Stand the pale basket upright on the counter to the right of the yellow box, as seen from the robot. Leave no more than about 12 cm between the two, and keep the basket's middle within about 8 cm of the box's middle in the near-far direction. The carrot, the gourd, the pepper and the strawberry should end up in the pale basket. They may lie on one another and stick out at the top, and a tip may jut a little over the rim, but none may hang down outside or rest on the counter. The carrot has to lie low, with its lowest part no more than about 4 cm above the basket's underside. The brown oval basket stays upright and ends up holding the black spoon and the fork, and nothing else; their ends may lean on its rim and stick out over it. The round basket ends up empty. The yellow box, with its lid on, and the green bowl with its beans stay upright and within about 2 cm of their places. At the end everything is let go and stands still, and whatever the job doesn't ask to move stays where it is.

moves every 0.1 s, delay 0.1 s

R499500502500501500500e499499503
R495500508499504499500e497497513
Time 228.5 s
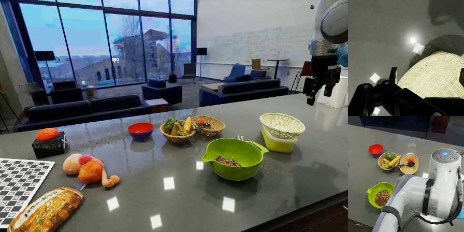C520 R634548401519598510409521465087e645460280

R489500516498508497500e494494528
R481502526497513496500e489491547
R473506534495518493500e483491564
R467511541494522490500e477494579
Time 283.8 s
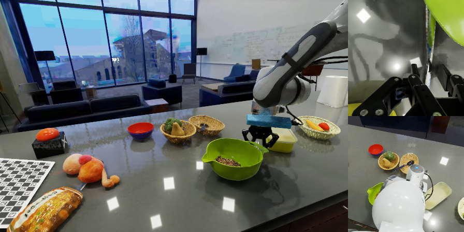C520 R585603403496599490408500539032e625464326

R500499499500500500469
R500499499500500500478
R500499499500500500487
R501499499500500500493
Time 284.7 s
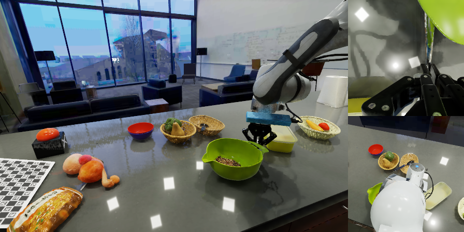C520 R584600405495600492408499539007e626463325

R506470545
R505469553
R499464551498500498493
R495460547497500497493
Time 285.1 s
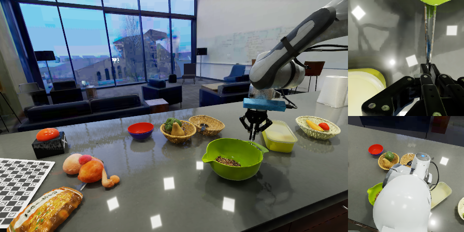C520 R583589416493600493408497539007e627463326

R497473532497499496493
R501486521497499496493
R506498512498500496493
R509504508498500495493
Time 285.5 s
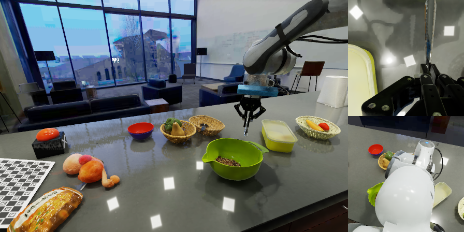C520 R580580424492599492408496539007e626464329

R510504506498500495493
R510503506498500496493
R508501506499501496493
R506500505499501497493
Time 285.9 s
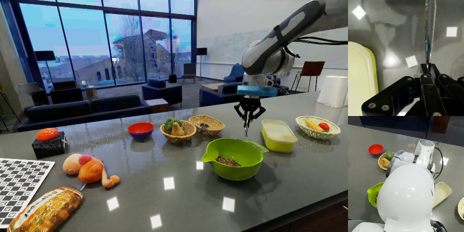C520 R581581425494599491408498538007e625465330

R503500503
hold
hold
hold
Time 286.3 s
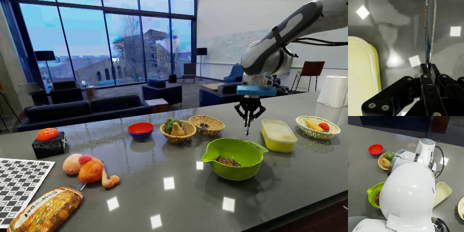C520 R582581427496599490408500538007e625466332

hold
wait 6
R491500507501495501493
R483500516503490501493
R473500527504484501493
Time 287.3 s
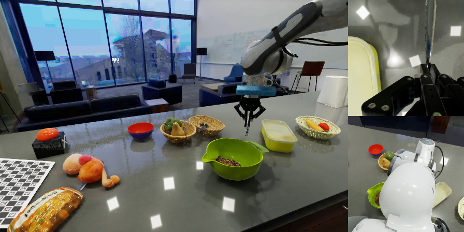C520 R582581427496599490408501539007e625466332

R467502535505480501493
R469504534504481500493
R469506537504480500493
R468506539503478500493
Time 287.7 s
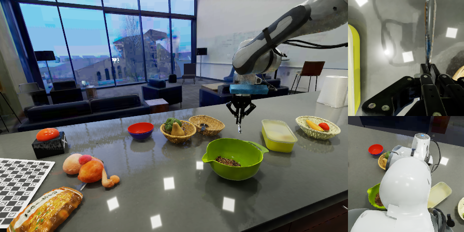C520 R573580434497600495403499523007e621469337

R471505535503480500493
R470504536503480500493
R468504538503479500493
R471504534503480500493
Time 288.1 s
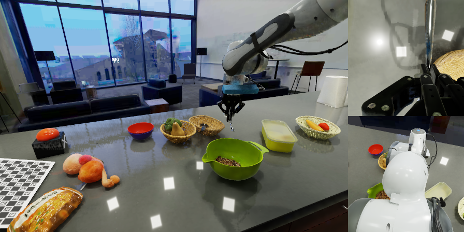C520 R566580442498600498400498508007e618474343

R469504536503479501493
R467505537503478500493
R470505534503480500493
R468506536503480500493
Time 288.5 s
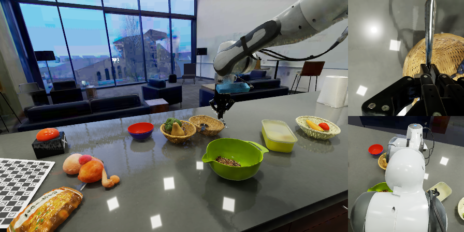C520 R557580452498600502401498487007e613481350

R467506538503478500493
R470506535503480500493
R468511536503479500493
R467517537504478500493
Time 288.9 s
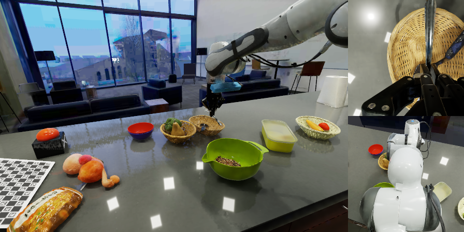C520 R548579461498600506405499470007e609489356

R474516529503482501493
R481529522501488501493
R488540515500492500493
R493535510500494500493
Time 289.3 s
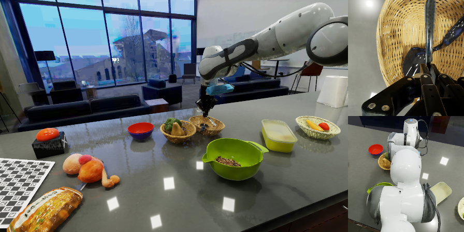C520 R542584468496600508410500457007e606499362

R494529507500495500493
R494520506501496501493
R494512506502496501493
R494508505502496501493
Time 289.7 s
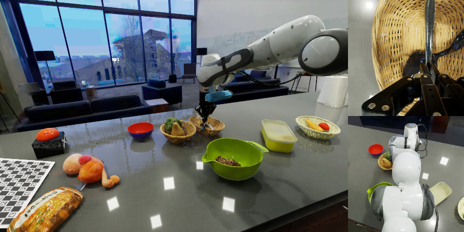C520 R542592469497600506410500456007e604504364

R495506504502496501493
R495506504502496501493
R496505504502496501521
R496505504502496501521
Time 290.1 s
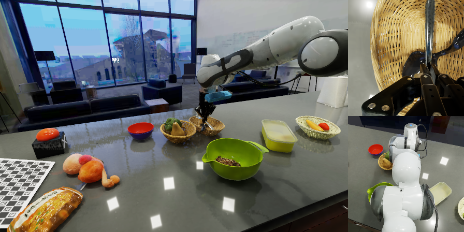C520 R541592469497600507410500456007e604504364

R497504503501497501520
R498503502501498501512
R498490500
R498477499
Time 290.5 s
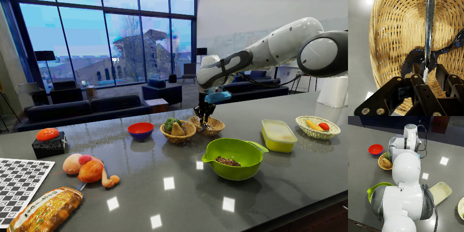C520 R540593470496600508411500454028e604505364

R495457493500499500525
R492441485499499500525
R491432478498500499540
R490430474497500499537
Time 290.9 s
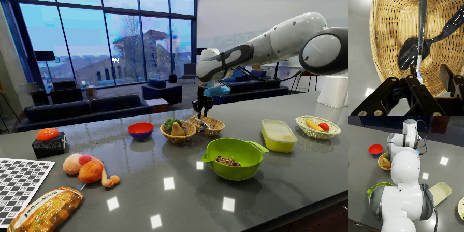C520 R538582471495599510412500453043e604503363

R495451478497501498529
R499473484497502499520
R503492489497503499511
R505501492497503499500
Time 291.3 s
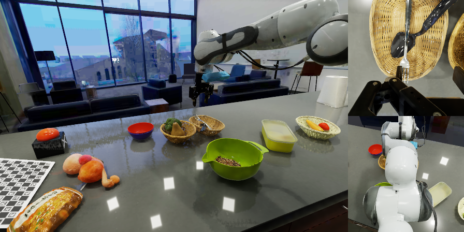C520 R534567467495599510413500451075e604498360

R505503493497503499500
R505502493497503499500
R504502494498502499500
R503501496
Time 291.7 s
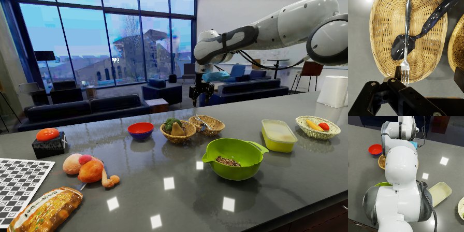C520 R535567465496600509412500452076e604497360

R502500497
R501499498
R501498498
R501498498
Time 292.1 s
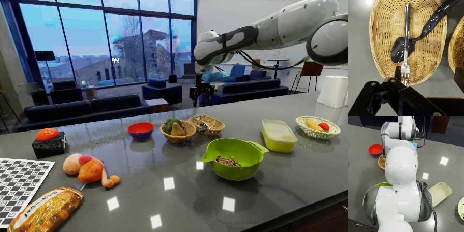C520 R535568465496600508412500453076e604497360

R501498499
R501498499
R501498499
hold
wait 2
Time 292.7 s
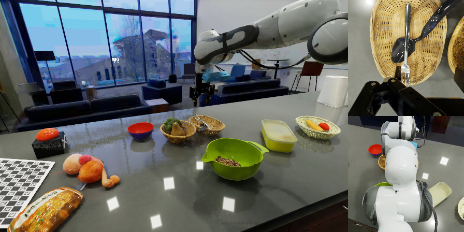C520 R536567465496600508412500453076e604497359

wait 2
R491501494500501500500e496500497
R470503478502504498500e486498489
R443505454504507495500e473495478
R419506432507510493500e462493466
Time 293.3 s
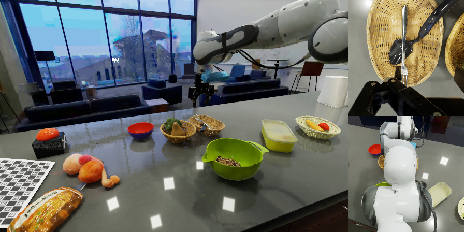C520 R532568461497600507411500455076e602496358

R412505420510511491500e457492458
R422504425511511492500e461492457
R447502446510508495500e473493467
R475500476508505497500e487495481
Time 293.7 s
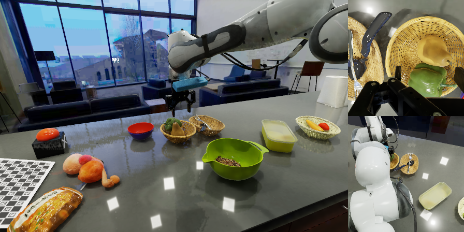C520 R506570436505599512407509464076e591495348

R495499500506503499500
R504499511504502500500
R504499512504501501500
R500500508503501501500
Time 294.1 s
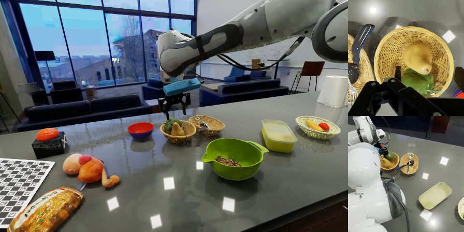C520 R502570431508599515406513467076e588494344

R497500505
R496500503
R497500501
R497500500
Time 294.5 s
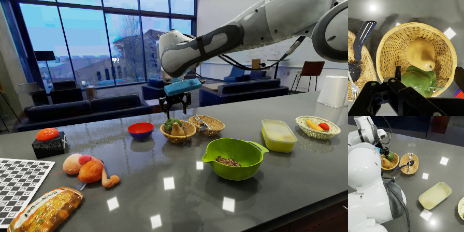C520 R503570433507598517406512468076e589493344

R498500499
hold
hold
hold
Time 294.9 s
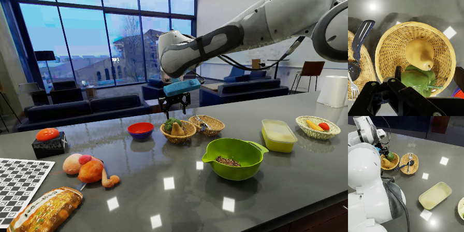C520 R502570433507598517406513468076e589493344

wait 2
R500512504
R500524506
R499538509
R499548511
R498540510
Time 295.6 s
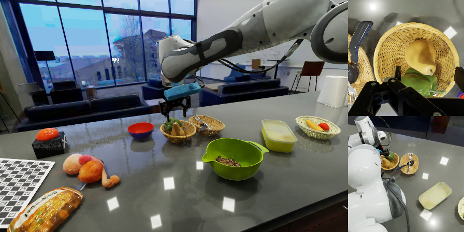C520 R502573433508598518406513468076e588494344

R499537510
R499534510
R499527509
R499522508
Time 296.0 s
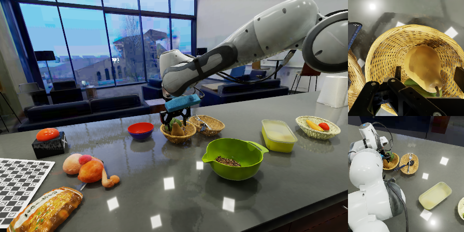C520 R503586435508598518406513468076e586498346

R499514507
R499508506
R499504505
R498503504
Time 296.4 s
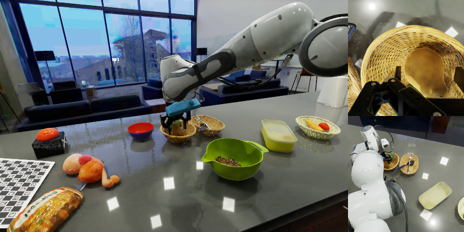C520 R503590436508598518406513468076e586500347

R498503504
R498503503
R497501502500499500460
R497500501500499500460
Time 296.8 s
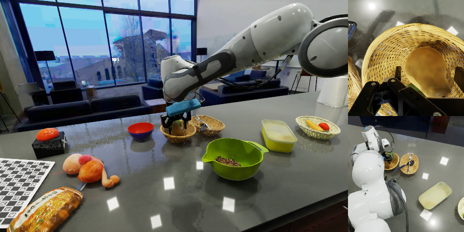C520 R503590437508598518406513469075e586500347

R497500500500499500460
R498500499499499500460
R499500499499500500460
R500500499499500500460
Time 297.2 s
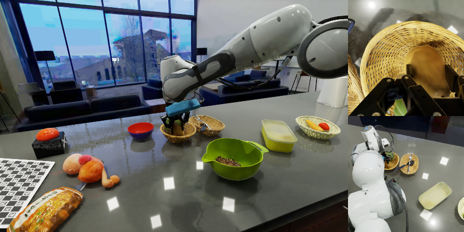C520 R503590437507598518406513468048e586501348

R500501499499500500460
R500501498499500500460
R504497495499500500460
R508493491
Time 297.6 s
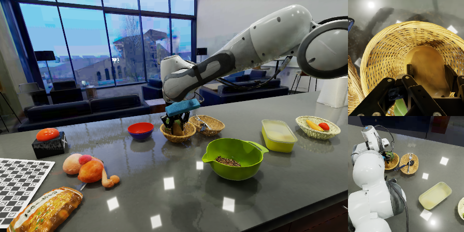C520 R502590438507598518406513469047e586501348

R512489487
R516485484
R518479483
R519475483
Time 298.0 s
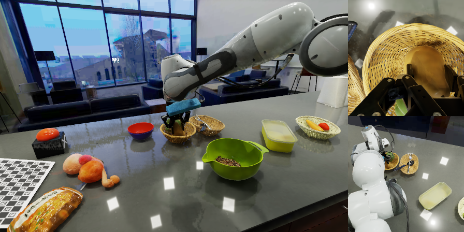C520 R503589436507598518406513468047e587499347

R518461486
R518449488
R518437490
R519430490
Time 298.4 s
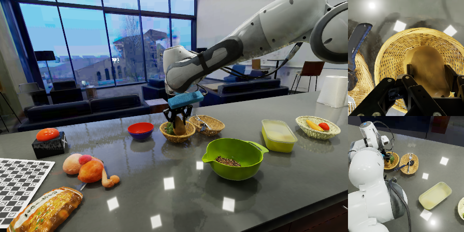C520 R505580435507598518406512469047e590493345

R516448490
R512468492
R509487493
R507498494498498499490
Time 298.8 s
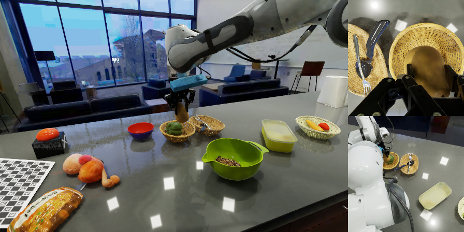C520 R508565434507598519405512470047e593488342

R506499494498498499490
R506499494498498499490
R505498495
R504498495
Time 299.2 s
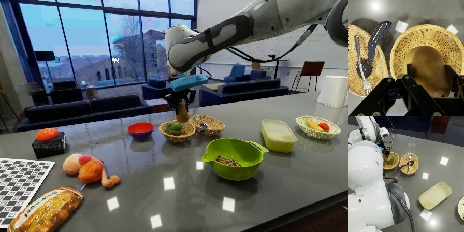C520 R509565434508598518406513469047e593487342

R503497496
R502497496
R501497497
R501498497
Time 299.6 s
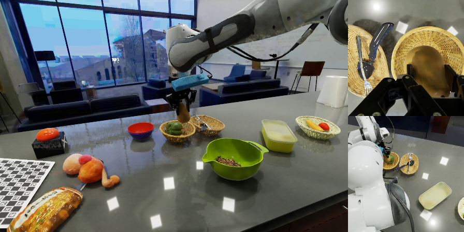C520 R510565433508598518406513468047e594487342

R500500498
hold
hold
hold
